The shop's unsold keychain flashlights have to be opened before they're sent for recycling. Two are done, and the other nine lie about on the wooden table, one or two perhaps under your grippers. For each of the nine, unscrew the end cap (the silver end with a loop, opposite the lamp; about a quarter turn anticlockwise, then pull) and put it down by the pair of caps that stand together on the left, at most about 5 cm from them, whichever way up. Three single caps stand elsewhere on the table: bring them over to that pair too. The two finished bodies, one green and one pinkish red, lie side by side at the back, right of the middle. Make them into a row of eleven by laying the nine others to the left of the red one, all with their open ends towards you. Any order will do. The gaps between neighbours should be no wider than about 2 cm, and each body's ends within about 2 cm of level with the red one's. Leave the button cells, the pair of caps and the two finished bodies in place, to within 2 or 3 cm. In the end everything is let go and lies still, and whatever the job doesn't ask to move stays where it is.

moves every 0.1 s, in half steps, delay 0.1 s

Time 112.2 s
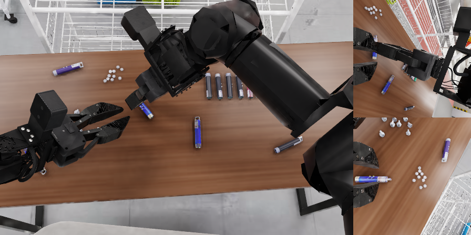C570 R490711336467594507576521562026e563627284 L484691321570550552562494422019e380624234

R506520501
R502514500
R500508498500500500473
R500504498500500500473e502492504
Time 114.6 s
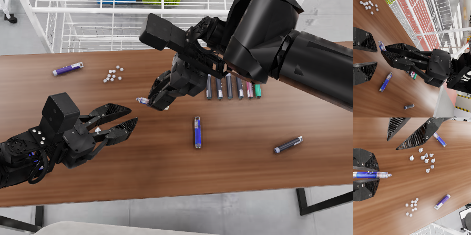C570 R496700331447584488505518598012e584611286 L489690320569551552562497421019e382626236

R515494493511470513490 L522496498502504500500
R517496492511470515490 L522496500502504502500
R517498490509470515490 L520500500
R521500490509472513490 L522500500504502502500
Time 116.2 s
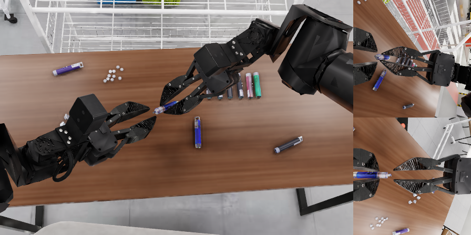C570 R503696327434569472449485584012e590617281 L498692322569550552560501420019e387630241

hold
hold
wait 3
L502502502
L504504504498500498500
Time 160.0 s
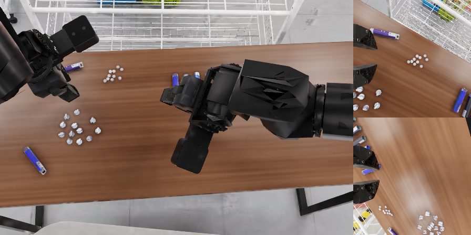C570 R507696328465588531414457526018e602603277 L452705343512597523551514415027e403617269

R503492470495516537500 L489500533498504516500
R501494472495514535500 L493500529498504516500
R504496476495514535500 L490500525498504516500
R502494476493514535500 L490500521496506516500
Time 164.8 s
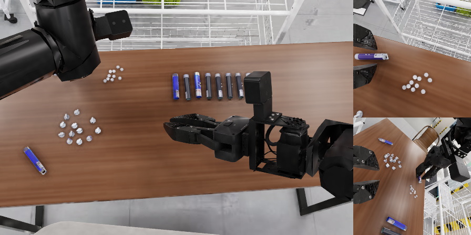C570 R506691317420550534559553560018e620614254 L449714357485597517534521408027e431612282

L500502500500500500472
L500502500500500500481
L498500500500500500488
L500500498500500500488
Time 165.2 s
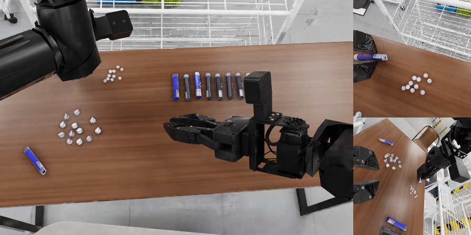C570 R506691317420550534559553560018e619614255 L449714357485597517534521408012e431612282

L500500500500500500488
R488500503498502502500 L498486500
R476498506 L498470498
R459496508498502502500 L501458488497506494490
R451494513496502502500 L504456476495514490490
R443490515 L505460465495520486490
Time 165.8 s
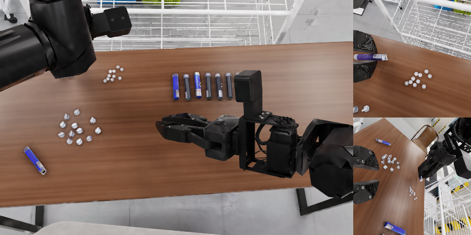C570 R498691318420550534560555558018e616617258 L449707354488598515530518406012e424608281

R445490517498502502500 L512468457494524482490
R445492513 L509476451494524482490
R445492515498502502500 L511478451494524482490
R445490515496502502500 L512482457494524482490
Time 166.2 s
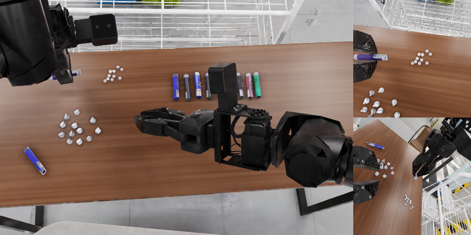C570 R488690320421550534560557556018e610620264 L451702345504599511515511402012e409602277

R445490515 L507484465497524484490
R447492515498502502500 L503488472499524484490e451500466
R447492515496502502500 L504490474498524482490e455504466
R455494514496502502500 L506492475498522480490
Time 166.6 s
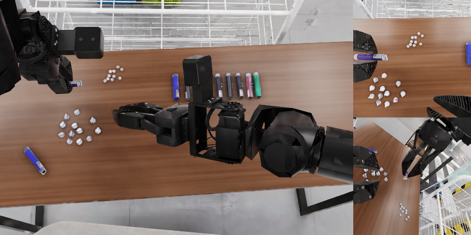C570 R476688323420550534560559554018e602624269 L453699338520598507496508400012e398601270

R461494514498502502500 L504492480500522482490
R469498511498504502500 L500494480500522482490
R471496511496504502500 L498496480500522482490
R475498508 L497496486502520482490
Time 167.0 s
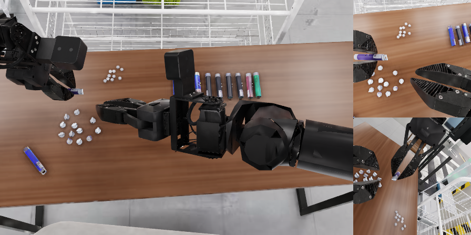C570 R470688325421550534561561551018e597626272 L455698334534594503480510403012e393602265

R477500508498502502500 L499496488502520482490
R479500510496502502500 L497496490502518484490
R483502508 L495496492503512486490
R488500505498502502500 L496498496501506492490
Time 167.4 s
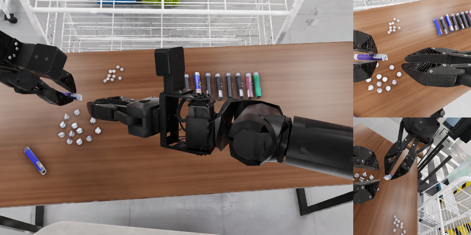C570 R466689326420550534561562550018e594627274 L455697331544590500470514406012e390604262

R491502507 L496498500
R489506507498502502500
R490502505
R492502503
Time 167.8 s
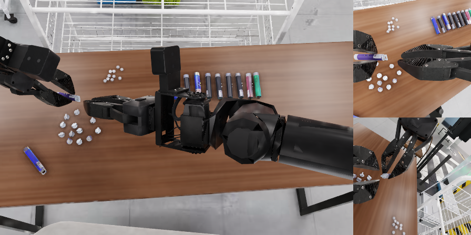C570 R464690327420550534561563549018e591628275 L455697331545589499469515406012e390604261

R490502505
R490502503
R494500501
hold
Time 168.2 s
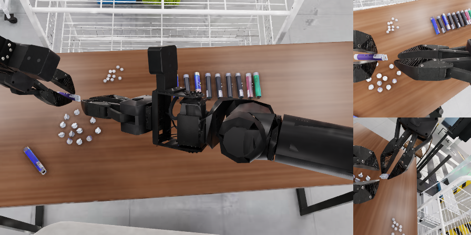C570 R463690327420550534561563549018e590628275 L455697331545589499469515406012e390604261

hold
R493504507508496497500
R485508511516490495500
R483510512517488492500
R483510514517488492500
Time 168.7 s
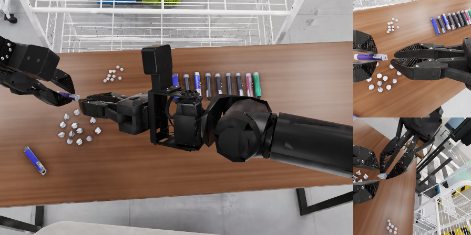C570 R461691329420550534559555559018e587628277 L455697332545589499469515406012e390604261

R485510509510494495500
R489510507
R494506503500500500481
R498502502500500500481
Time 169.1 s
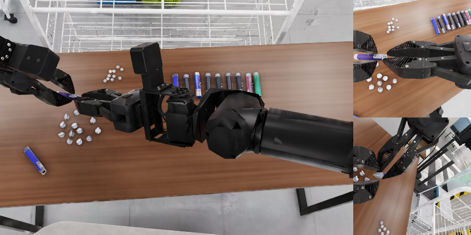C570 R459693330420550534559553561007e585628278 L454697332545589499469515406012e390604261

R500502500500500500488
hold
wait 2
R500502500537476485498
R500502500575454467498
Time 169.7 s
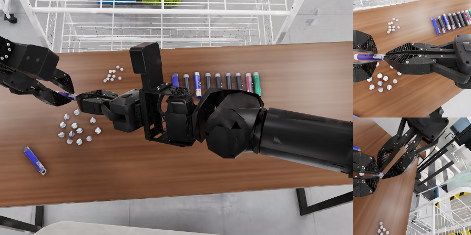C570 R459692330420549534554534577002e584625280 L454697332545589500470515406012e390604261

R500502500585448462498
R500502500583446462498
R502502500585446462498
R502502500585448462498
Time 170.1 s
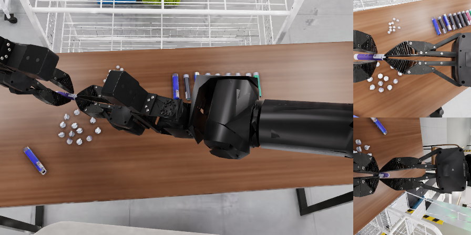C570 R458693330420549534523473593002e582618284 L454697332545589500470515406013e390604261

R502502500585448462498 L502500498
R502502502585448462498 L502500498
R502502502585448462498 L502500498
R502502502585448460498 L502502498
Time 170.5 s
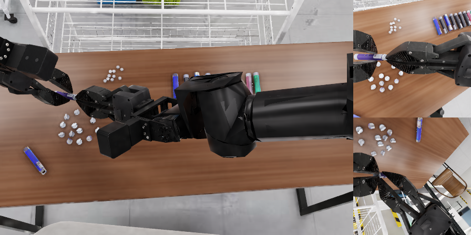C570 R458693330420549534471418549002e576608289 L453697332544590500470515406013e390604261

R506500501548470475498e473456515 L502502500
R510498499511494493498 L500502500
R518494494 L492504503
R525492488 L482508506
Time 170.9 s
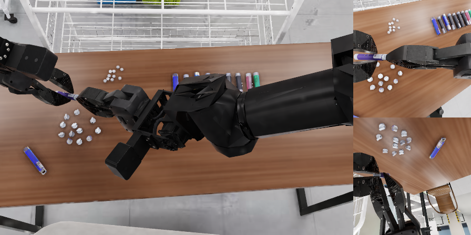C570 R460692329420550534462415535002e574602291 L454697332546589499469515406013e390604261

R517510486495500490498 L477508510
R502526484490500483498 L477506510
R491530485490498475498 L479504510
R487530487487498471498 L481504508
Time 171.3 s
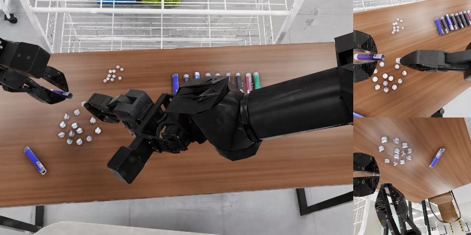C570 R463698326428562531451423541002e572600292 L450698333546589499469515406013e390605261

R483526494489500471498 L488504505
R486528495489500471498 L494504503
R487528493487498471498e454506504 L496504502
R488528497489500471498e454514500 L496504500
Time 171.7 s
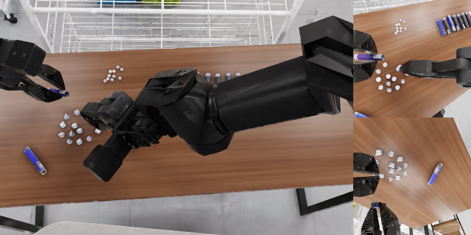C570 R461705324444579523435440547002e561598293 L449698334546589499469515406013e390605261

R490530497490502475498 L496504500
R489530493490500479498 L494504501
R494522503495500488498 L494504501
R496514502e504532496 L496504500
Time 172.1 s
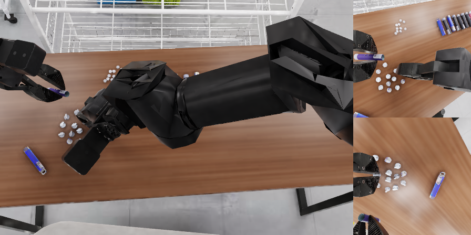C570 R459711323456588519427453550002e554600293 L449698334546589499469515406013e390605261

R502510500500500500514e514528497 L496504500
R500504496498502502512 L494504501
R496498500500500500509 L494504501
L494504501
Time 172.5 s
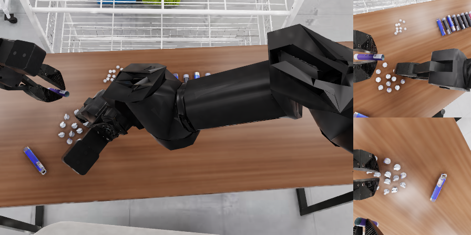C570 R460712323457588518427454550012e555603293 L449698334546589499469515406013e390605261

L494504501
L496504500
L496504500
R502484498 L508504503504506504490
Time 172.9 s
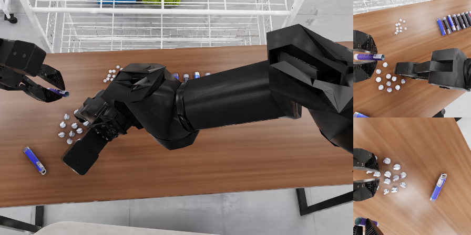C570 R460712323457588518427454550013e555603293 L449698334545589499469515406013e391605262

R506470497 L521506506508512503490
R526460496499506506500 L545506508512518503490
R542460496497512510500e576496497 L553508509513518505490
R558470495495516513507e592506491 L559508507513520507490
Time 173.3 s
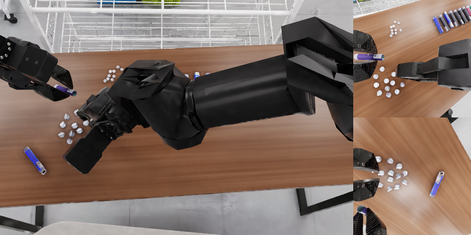C570 R465705323455587520431452553013e563600293 L456699335543590501458521411013e393605264

R561478486493516515507 L557506511515520507490
R567484486493518515505 L557508511513520507490
R567484490493518515500 L557508511513520507490
R567486490491516515500 L557508513513522505490
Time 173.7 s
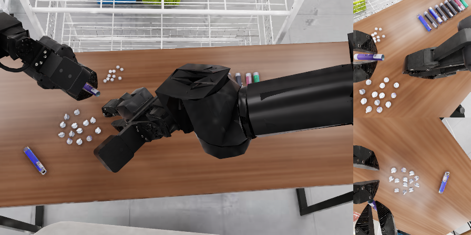C570 R478701322449583523444447564019e581600289 L468701338538592505444527421013e399606270

R567486490491516515500 L555508511513520507490
R569488490492518517500 L553508513513520507490
R569490488492518517500 L557508511513520507490
R571492489491516515500 L555508513513520507490
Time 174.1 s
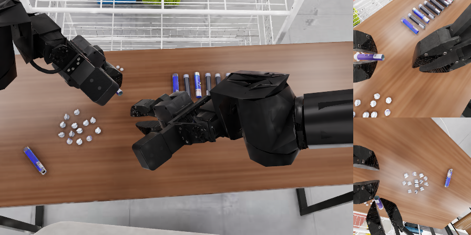C570 R492698321442578525459445573019e598600281 L480702340535593507432531434013e407606275

R569488490491516515500 L555508511511520507490
R572488491489516515500 L549506513511520507490
R569490490489516515500 L547506514513520509490
R564492494491516515500 L539506512513520509490
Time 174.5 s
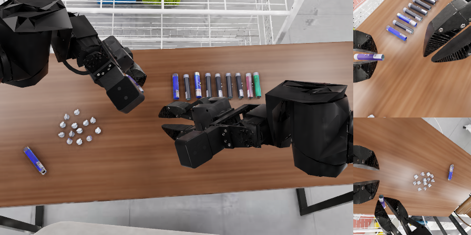C570 R506695320437572527473446580019e611600270 L491704342531594510421532448013e416606279

R554492493490516517500 L537506509511522507490
R546494494490516517500 L527504510511520509490
R542498496489516515500 L523504508511520509490
R534498495489514515500 L523502506511522509490
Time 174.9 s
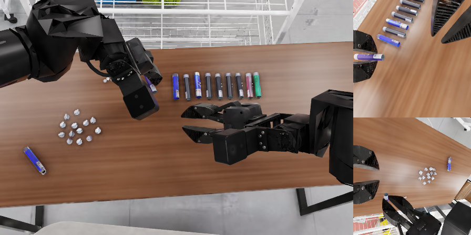C570 R515693318431566529488450586019e619600260 L498705343527595513412530464013e424606282

R532498499490514517500 L519502508509520509490
R528500499490514517500 L519502508509520507490
R526500500489516515500 L515502509511522509490
R522500496487514515500 L513502507511522509490
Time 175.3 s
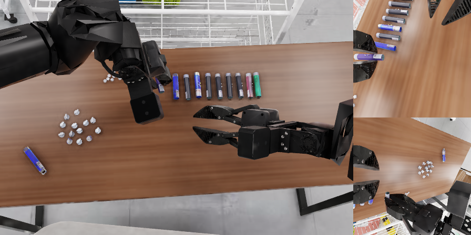C570 R520692318426560532503456590019e622601255 L502706344523596515406526480013e430605284

R520500496489512515500 L513500505509520509490
R516502499493508509500 L505500506505510506490
R514502499493508511500 L507500505504510504490e510508501
R514498499489510515500 L507502505507514507490e512510501
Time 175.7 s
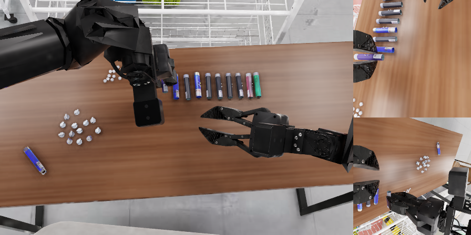C570 R523691318423554533513463592019e624602252 L503706345521596518403522493013e434604285

R518504498489512513500 L512502501502508504490
R516504497491508513500 L508500499
R510504497495504507500
R508506499
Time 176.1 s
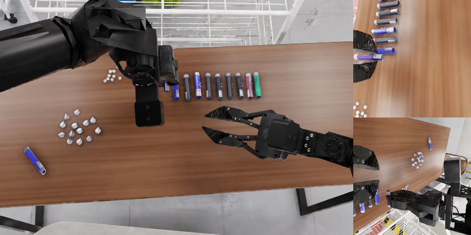C570 R525691318420550534521470593019e624603251 L505706344520596518402520497013e436605285

hold
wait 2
L498506502
L498512502
L498516502
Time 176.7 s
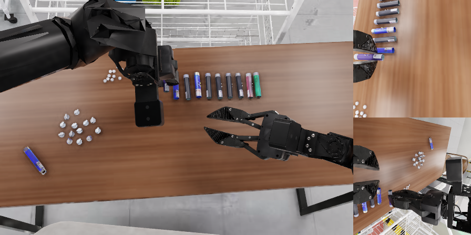C570 R526691318420550534521470593019e624603251 L504707345520596518402521496013e436606285

L500516498
L500516498
L500516500e500520496
L502512500e498520496
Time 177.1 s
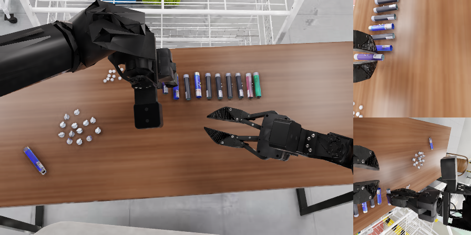C570 R526691318420550534521470593019e624603251 L504710345519596518402520496013e436608284

L504510498
L498512502
L500508502
L502508498
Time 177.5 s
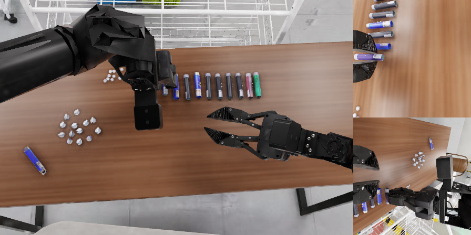C570 R526691318420550534521470593019e624603251 L504712345520596518402521496013e437610284

L502510500
L500510500502500500514
L502504500502500500506e498510496
hold
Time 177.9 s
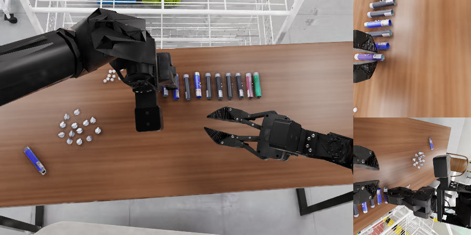C570 R526691318420550534521470593019e624603251 L504713345520596519402521496019e437611284

hold
hold
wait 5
R494500499492506505500 L498486498
R488500499485510507500 L496470496
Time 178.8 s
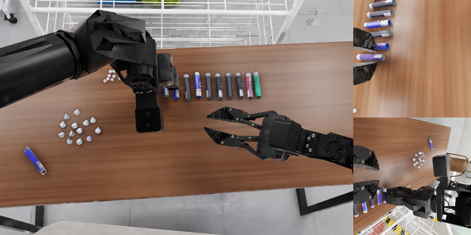C570 R525691318421550535525474593019e624603251 L504712344519596518402520496018e434610283

R486502497479512508500 L485460489498496500509
R484500498475514510500 L474458480498494502509
R482498498475514512500 L459470472500492502507
R482498498477514512500 L454482464498490502500
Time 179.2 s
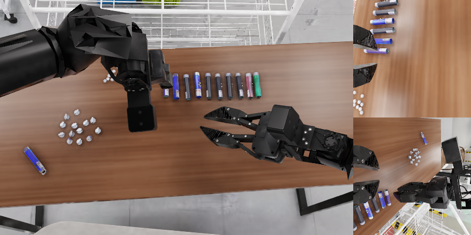C570 R523691318420550534535492593019e624604252 L498705341517597519402519491026e426608282

R482498498477514510500 L450492458498490502500
R482498498475514510500 L452494460498490502500
R482498500475514510500 L448498459498488504500
R482498500477514510500 L448498459498488504500
